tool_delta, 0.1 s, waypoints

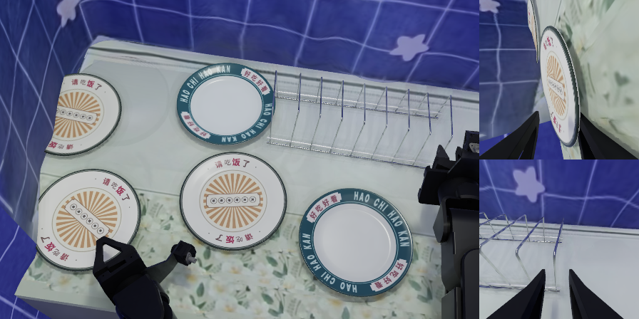R 334 725 400, 16 38 91, 99 -6 -15, 25. L -205 786 258, -56 34 76, 20 94 -27, 40. Camera 811, 0 88 47, 100 0 0

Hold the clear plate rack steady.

R502499505500500501501 L500500501500500500460
